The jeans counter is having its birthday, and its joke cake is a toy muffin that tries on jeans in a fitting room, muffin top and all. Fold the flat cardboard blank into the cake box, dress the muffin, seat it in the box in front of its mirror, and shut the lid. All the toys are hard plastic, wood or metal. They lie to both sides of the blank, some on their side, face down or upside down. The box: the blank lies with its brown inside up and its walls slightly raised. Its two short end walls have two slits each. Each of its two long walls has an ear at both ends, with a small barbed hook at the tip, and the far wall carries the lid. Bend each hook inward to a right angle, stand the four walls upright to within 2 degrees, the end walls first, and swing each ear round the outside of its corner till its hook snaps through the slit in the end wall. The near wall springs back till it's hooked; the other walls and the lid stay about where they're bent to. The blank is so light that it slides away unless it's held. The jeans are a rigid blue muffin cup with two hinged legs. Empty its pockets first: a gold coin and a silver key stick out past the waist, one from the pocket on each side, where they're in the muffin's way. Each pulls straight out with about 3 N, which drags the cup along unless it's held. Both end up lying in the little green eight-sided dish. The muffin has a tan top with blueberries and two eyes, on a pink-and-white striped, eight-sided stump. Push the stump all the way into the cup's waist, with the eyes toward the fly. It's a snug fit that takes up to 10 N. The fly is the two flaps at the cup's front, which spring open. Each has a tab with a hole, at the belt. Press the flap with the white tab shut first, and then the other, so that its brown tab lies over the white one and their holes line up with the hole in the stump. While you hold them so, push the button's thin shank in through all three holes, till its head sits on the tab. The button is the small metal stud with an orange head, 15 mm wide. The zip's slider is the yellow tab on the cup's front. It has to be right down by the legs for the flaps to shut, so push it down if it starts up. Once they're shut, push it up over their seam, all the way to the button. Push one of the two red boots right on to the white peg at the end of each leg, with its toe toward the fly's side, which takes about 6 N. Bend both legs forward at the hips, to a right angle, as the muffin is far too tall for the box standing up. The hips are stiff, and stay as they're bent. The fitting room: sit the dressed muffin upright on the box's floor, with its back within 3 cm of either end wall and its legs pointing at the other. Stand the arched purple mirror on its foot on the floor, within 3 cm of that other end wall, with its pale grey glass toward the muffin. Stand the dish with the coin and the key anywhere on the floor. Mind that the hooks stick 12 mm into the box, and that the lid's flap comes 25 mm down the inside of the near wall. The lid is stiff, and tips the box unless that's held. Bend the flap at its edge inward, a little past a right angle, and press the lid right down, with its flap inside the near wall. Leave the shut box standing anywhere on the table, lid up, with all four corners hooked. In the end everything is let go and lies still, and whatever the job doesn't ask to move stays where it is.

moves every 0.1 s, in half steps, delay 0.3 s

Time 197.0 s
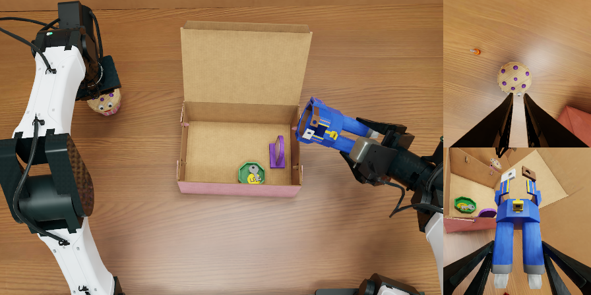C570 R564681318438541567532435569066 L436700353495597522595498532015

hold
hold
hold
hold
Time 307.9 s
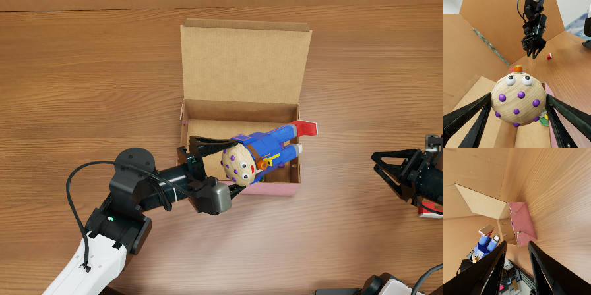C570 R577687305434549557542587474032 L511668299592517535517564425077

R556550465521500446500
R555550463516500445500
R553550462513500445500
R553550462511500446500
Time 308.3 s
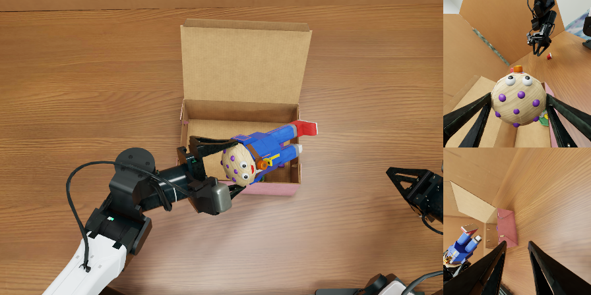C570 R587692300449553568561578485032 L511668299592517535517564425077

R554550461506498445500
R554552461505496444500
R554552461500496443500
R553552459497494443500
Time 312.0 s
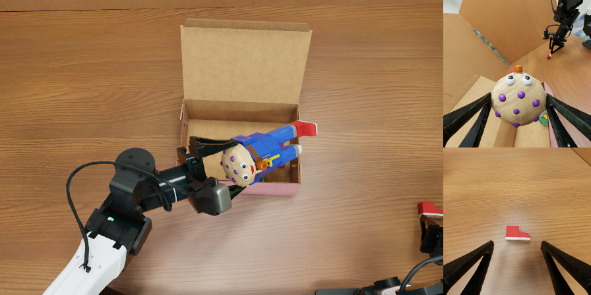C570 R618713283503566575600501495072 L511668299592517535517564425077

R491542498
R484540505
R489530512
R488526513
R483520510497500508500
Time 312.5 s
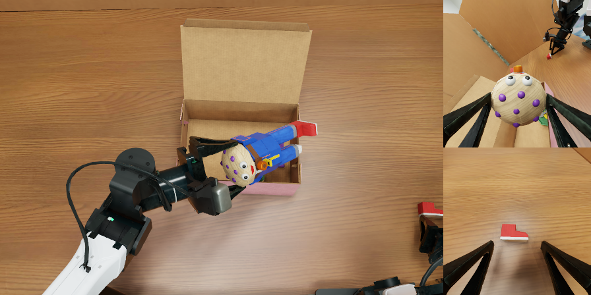C570 R619718284505565576600499495072 L511668299592517535517564425077

R484518508495502506500
R488518509
R488522509495502504500
R487526508495502506500
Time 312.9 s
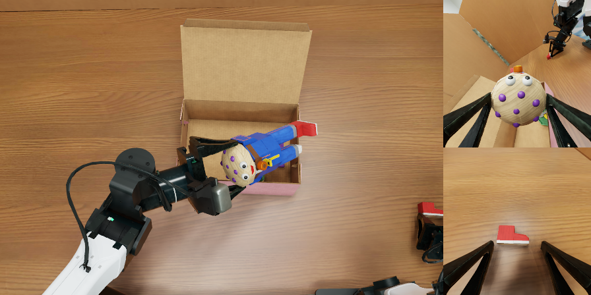C570 R620720286505564576600499495072 L511668299592517535517564425077

R487526508494502505500
R488522503494502505500
R488516499494502505500
R488512496495500504500
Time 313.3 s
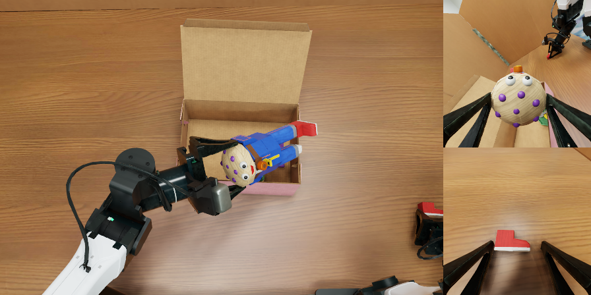C570 R620722288505564577600499494072 L511668299592517535517564425077

R490512497
R490512497
R490510497
R492508497
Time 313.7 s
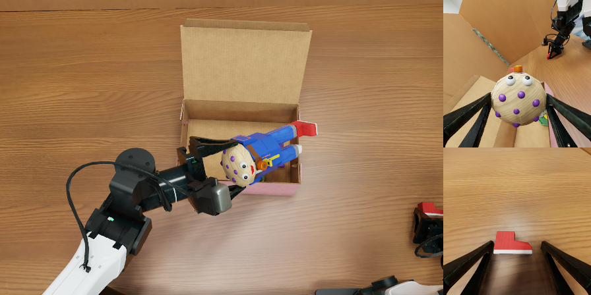C570 R620723289505564577600500494072 L511668299592517535517564425077

R492506497
R494506495
R494506495
R495506496
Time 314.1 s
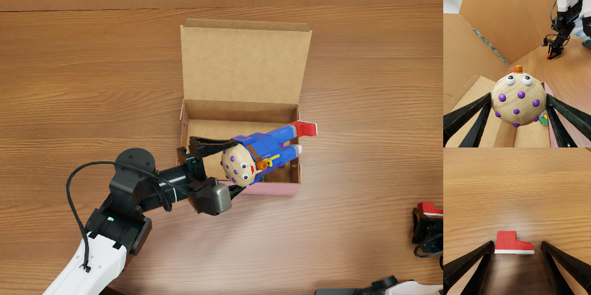C570 R619723289504565576600501494072 L511668299592517535517564425077

R495506496
R495506496
R495506496
R497506498
R497504498
R497504498
R497504498
R500504497
R500504497
R500504497
R500504497
R500504497
R500504497
R500504497
R500504497
R498504499498500499460
R498504499498500499460
R505504496497502500460
R505504496497504500460
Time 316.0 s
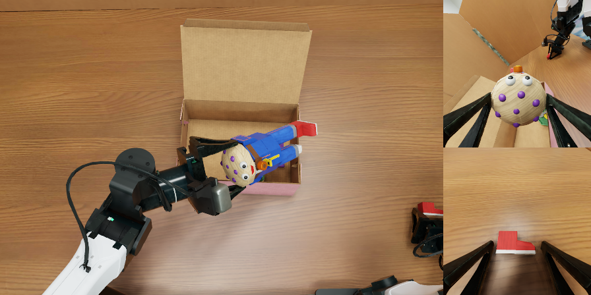C570 R618723289504564576600500495062 L511668299592517535517564425077

R505504496497502500460
R505504496497502500460
R505504496
R505504496
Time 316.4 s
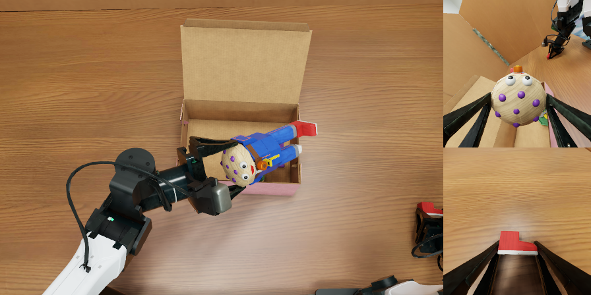C570 R618723289503564577600500495048 L511668299592517535517564425077

R505504496
R505504496
R505504496
R505504496
R505504496
R505504496
R505504496
R505504496
R505504496
R505504496
R505504496
R505474496 L492502501484498498490
R505446496 L482502504468494496490
R488430506501494498490 L478498503459492495490
R485416524510484493490 L477484510460492493490
R491414536517478488490 L484468511470494490490
R486414542522472487490 L486462512472494487490
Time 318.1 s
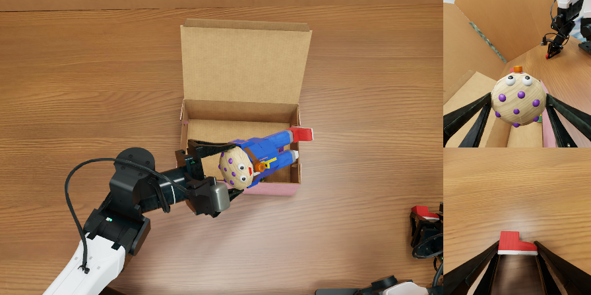C570 R613722286498569572600507495048 L509671298591522535518556419077

R473414547526468492490 L486462509470494487490
R470414547528468493490 L485466506468494489490
R466410549531464495490 L484466508470494487490
R460406550532462497490 L484464508468494486490
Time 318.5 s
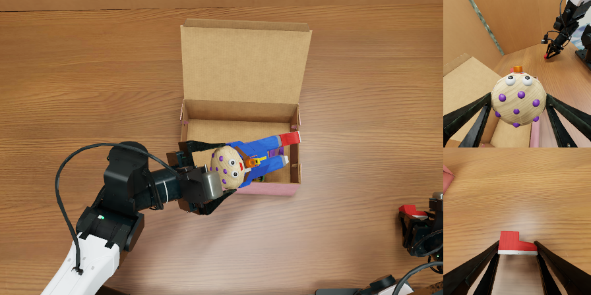C570 R603717286488571569599512506048 L506673299589528535524538411077

R471412549532468497490 L488466506472494487490
R466412549534466498490 L486466505468494486490
R457410551533462502490 L484466505464492485490
R470416547533470499490 L488466506472494487490
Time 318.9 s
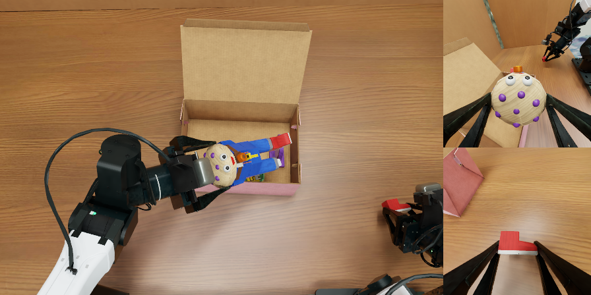C570 R593712289472569567596516524048 L502673300588532535530521407077

R467414548534468501490 L488464506469494485490
R454412548531462505490 L485468504463494483490
R468420546531470505490 L489470504472496484490
R467420548532470507490 L491472506468494483490
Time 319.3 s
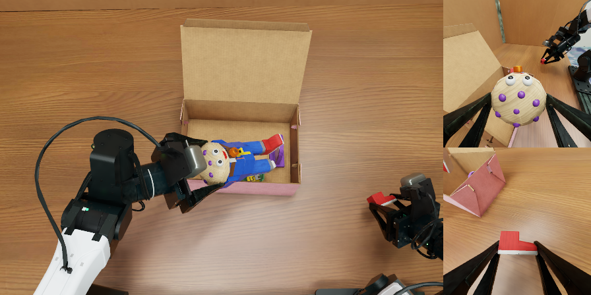C570 R584707291457565563589518542048 L499672301587535535536503407077

R454418545529464511490 L486476505460492483490
R441410549529456514490 L481478506453490480490
R440408550531456515490 L481476508452488477490
R436408549530456517490 L482476507451488476490
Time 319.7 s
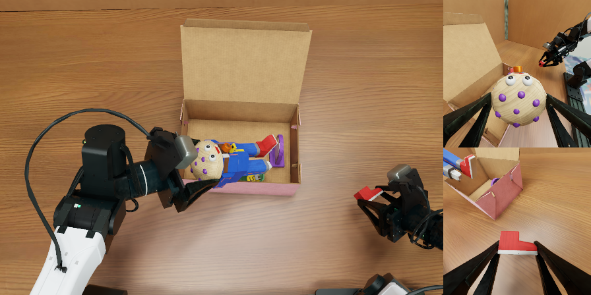C570 R576702293444562555579520558048 L496671301586537535542487410077

R433410550530456520490 L484474505449488475490
R430410550528456523490 L484476505450488473490
R427408551526458525490 L484474505450488473490
R451420546527474520490 L490474503465494477490
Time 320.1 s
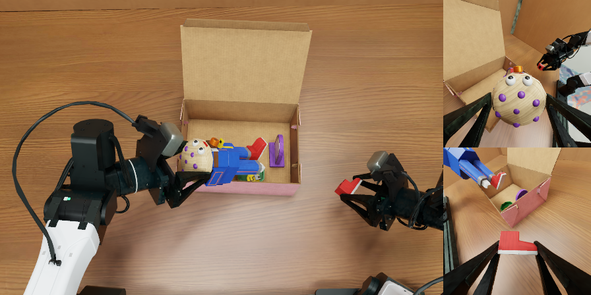C570 R564696296427557538559524577048 L492672302585540535550463421077

R451420546525476524490 L495474504465494477490
R441418543519472524490 L493474502462494474490
R449422545520476523490 L496476502466494475490
R447420545521476526490 L498476503468494476490
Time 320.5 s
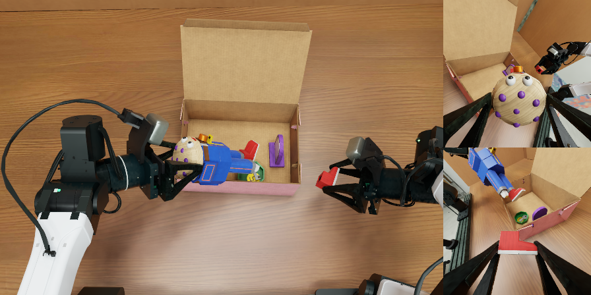C570 R553690298417551521538525589048 L488672303584542534553445436077

R445420544518478526490 L500474503466494475490
R441422543520476527490 L502474504466494475490
R459430539519486524490 L503476502474498478490
R478440536519496522490 L505476504466498475490
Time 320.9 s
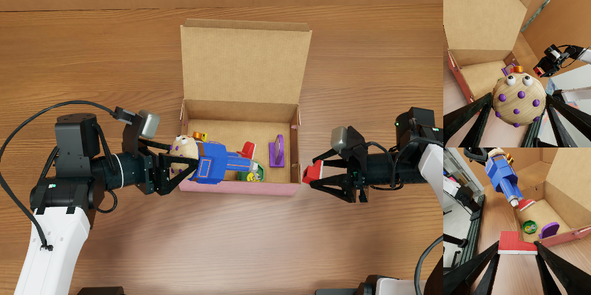C570 R545685300412547506521528594048 L486672304584542534554433448077

R491446533518502519490 L506476505459498472490
R493450532517504518490 L508474509451500469490
R493450532515504516490 L513474510448504466490
R495450531515506516490 L519472512448504466490
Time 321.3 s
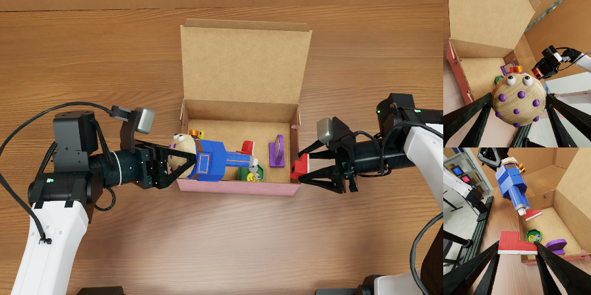C570 R539682302410543497510528596048 L486672305585542532552424461077

R494458525511504516490 L522472514448504466490
R496470515506504512490 L526470512449504467490
R497478510504504508490 L528470509454504468490
R499490504 L529470504458506469490
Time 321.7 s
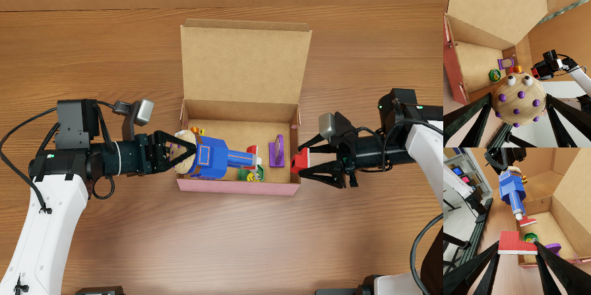C570 R539679304408540499510524597048 L486672307588542524546413483077

R502494501 L528470503460506470490
L526470505460506470490
L528470506459504472490
L524470501468504473490
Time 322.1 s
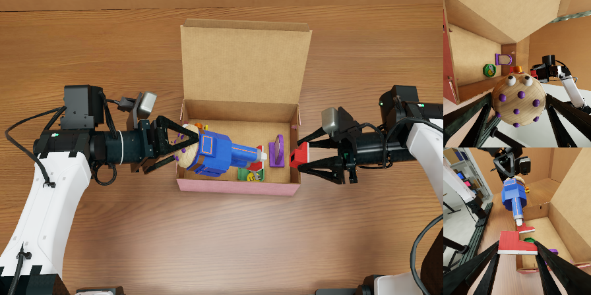C570 R538676305407536501510523597048 L488672309590540517540409502077

L520470497476504475490
L515470494484504478490
L514470495486504479490
L514472495487506480490
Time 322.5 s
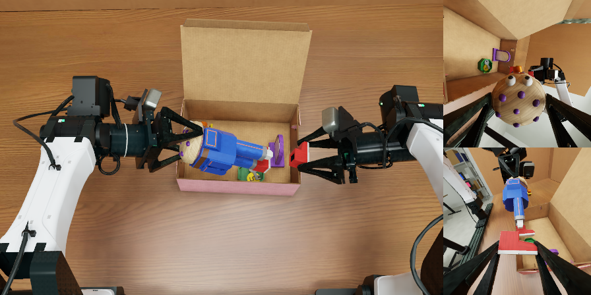C570 R538676305407536501510524597048 L490672311592538512536408515077

L514472495488506479490
L512474497493504482490
L511478496496504485490
L507482498498504489490
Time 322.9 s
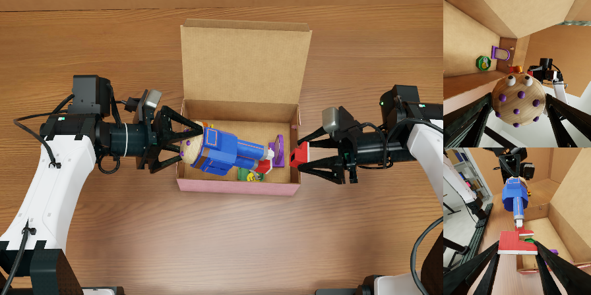C570 R538676305407536501510523597048 L491672311592537511534408519077

L504488498499502492490
L501496498
hold
L498504499
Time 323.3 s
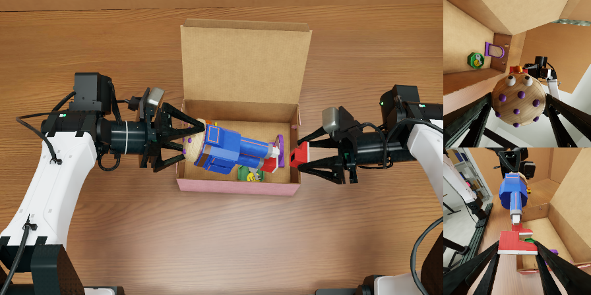C570 R538676305407536501510523597048 L492669310595531509529406520077

L498506499
L498506499
L498506499
L498506499
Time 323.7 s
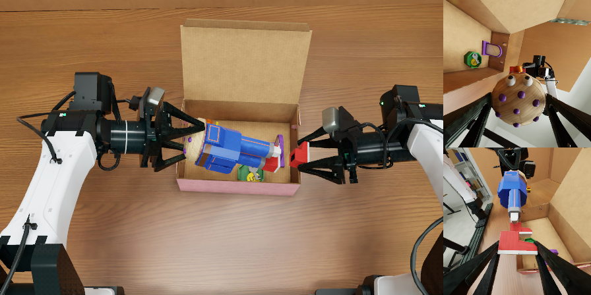C570 R538676305407536501510523597048 L492668310595529508527406520077

L498506499
L498506499
L500504497
L500506497
L500506497
L500504497
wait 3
R492502504502498501490
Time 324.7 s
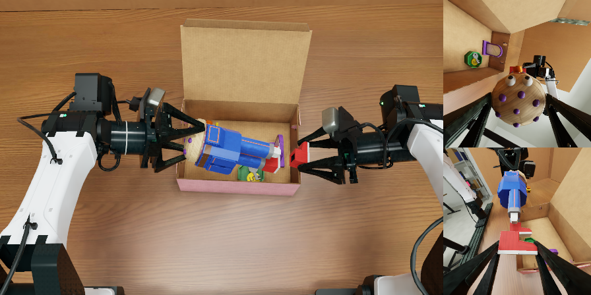C570 R538676305407536501510523597048 L492668310595529508527406521077

R487504508503496502490
R484506508
R480506507496494505490
R482506504494496505490
R482504504494498505490
R480498507494498505490
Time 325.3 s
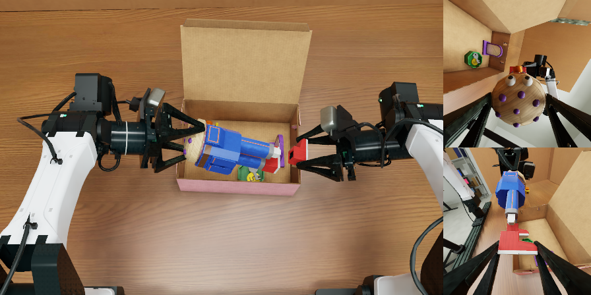C570 R537676307407536502509519598048 L492669310595529508527406521077

R479498502491498506490
R483498500491498506490
R488498499494500505490
R490498500494500505490
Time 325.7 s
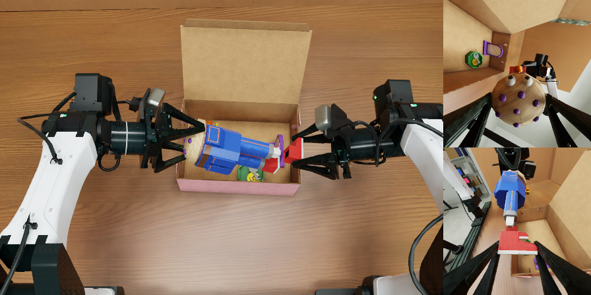C570 R535677307407537501508519598048 L492669310595530508528406521077

R491498498494498505490
R491498496495498506490
R492498497496498505490
R494498498
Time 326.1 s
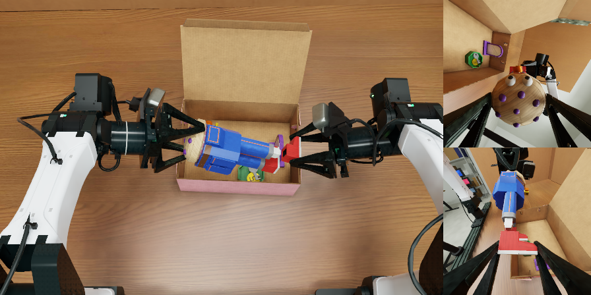C570 R534677308407537501509520598048 L492669310595530508528406521077

R496500499
hold
hold
hold
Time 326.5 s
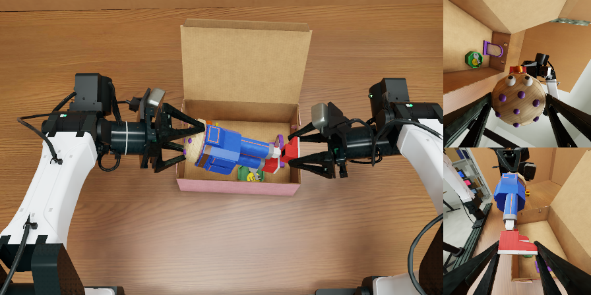C570 R534676308406535500508520598048 L492669310595530508528406521077

hold
hold
hold
hold
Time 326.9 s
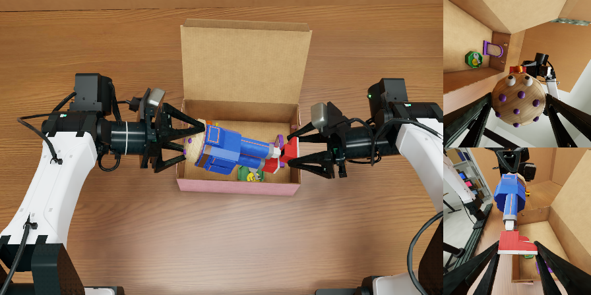C570 R533676308406535500507521597048 L492669310595530508528406521077

hold
R497500498
R495502496
R496502495
R499502494
R499502494
R499502494
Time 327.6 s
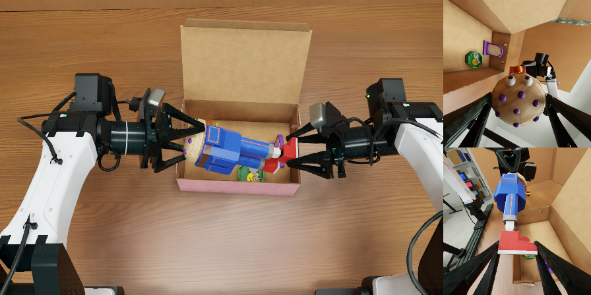C570 R533677308406535499507522597048 L492669310595530508528406521077

R500502493
R502500494
R500498497
hold
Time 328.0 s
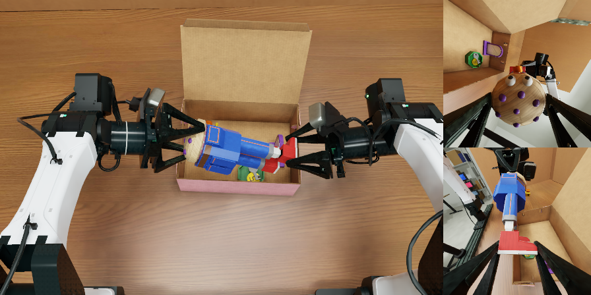C570 R533677307406535499507523597048 L492669310595530508528406521077

hold
hold
hold
hold
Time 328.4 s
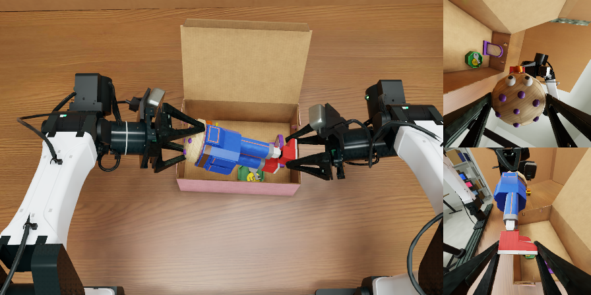C570 R533677307406535499507522597048 L492669310595530508528406521077

R494498501
R489496502
R480494503
R479494502494500501490
R484496501492502501490
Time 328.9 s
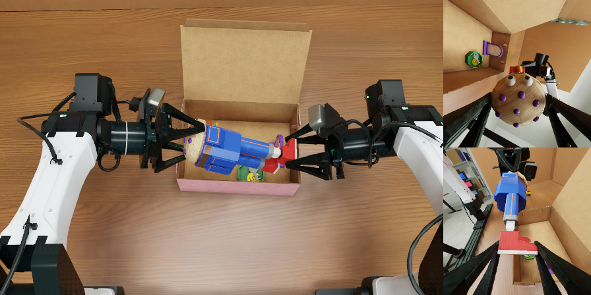C570 R532677307406535499507521597048 L492669310595530508528406521077

R488494499493500502490
R484490498495498504490
R480486497499496504490
R480484497501496506490
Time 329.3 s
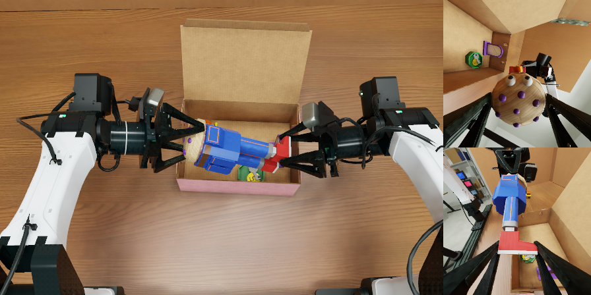C570 R530676308406535500508521597048 L492669310595530508528406520077

R484484495500496507490 L507502498
R489486494498498506490 L509504494497504500490
R491488496498498506490 L509504494
R491488496501496506490 L508502496
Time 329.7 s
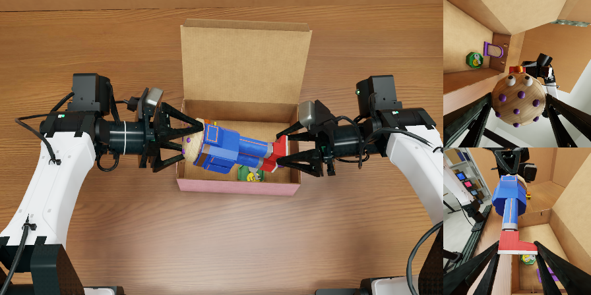C570 R528676308406535500507521597048 L491669310595530509528406521077

R491486496501496506490 L507502498
R490486497501496506490 L507502498
R491488498501496506490 L508502499
R491488498501498506490 L508500499
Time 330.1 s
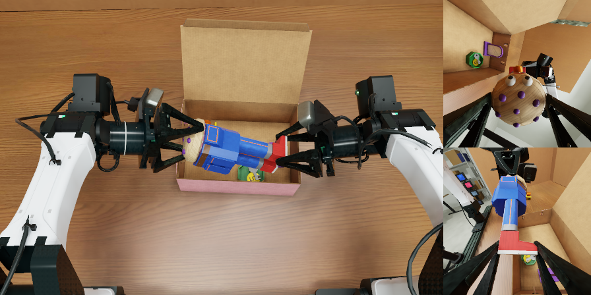C570 R528676308406535500508522597048 L492669310595530509528406521077

R491486498501498506490 L508500499
R492488497501498506490 L508500499
R494486498501496506490 L508500499
R494486498502496507490 L510498497
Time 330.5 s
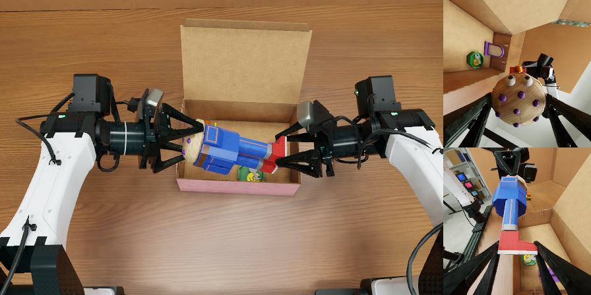C570 R528676308406535499508523597048 L492669310595531509528406521077

R493486500502496507490 L508500499
R493486500502498507490 L508500499
R493486500504498505490 L508498499
R490482500504496508490 L511500496
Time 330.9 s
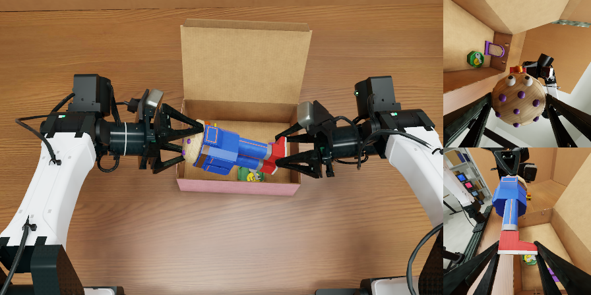C570 R528676308406535499508523597048 L492669310595531509528407522077

R486478499504494511490 L514502495
R484476498504494511490 L515502494500506497490
R484476498503494510490 L513502492498506499490
R485476496503494510490 L513502492498506499490
R485476496503494510490 L513502492498506499490
R485476496503494510490 L513502492500506497490
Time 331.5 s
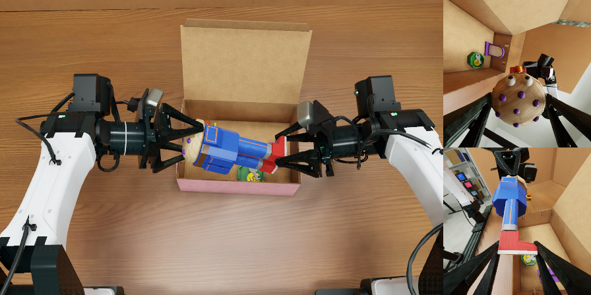C570 R528676308406535499508522597048 L491669310595531509529407521077

R485476496503494510490 L513502492500506497490
R485476496503494510490 L513502492498506499490
R485476496503494510490 L513502492498506499490
R485476496503494510490 L513502492500506497490
R485476496503494510490 L515500494500506497490
R485476496503494510490 L513502492500506497490
R485476496503494510490 L513502492498506499490
R485476496503494510490 L513502492498506499490
R485476496503494510490 L513502492500506497490
R485476496503494510540 L515502494500506497490
R485476496503494510540 L513502492498506499490
R488478499503496510532 L510502493
R510498513503506500500 L494500505
R514510515500508493500 L490500510
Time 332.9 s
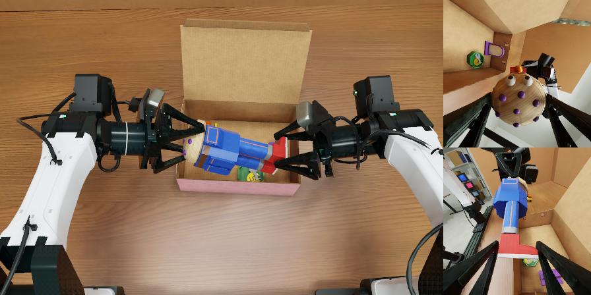C570 R526675307405532497504523597071 L493669309595531507529407521077

R512514511499506492500 L490500510
R513514510500506490500 L493500510
R530516510500506487500 L496498505
R544518508498506486500 L499496504
